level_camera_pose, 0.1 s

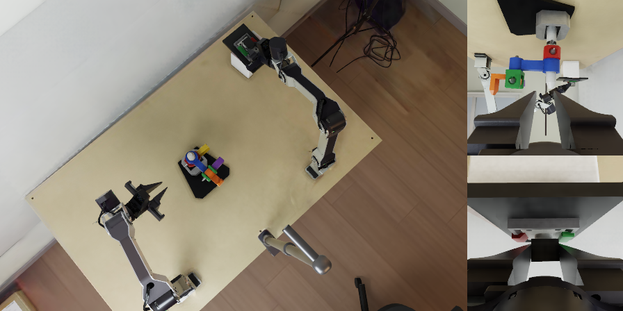R 68 1351 682, -58 51 63, -74 -1 -67, 32. L -239 1284 138, 60 51 62, -72 1 69, 23. Camera 1495, 0 98 19, 100 0 0
R517838421442551563426499433032 L440821285560551562428501569023

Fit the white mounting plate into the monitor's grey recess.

R517838420443552563426500433045 L440821285560551562428501569024
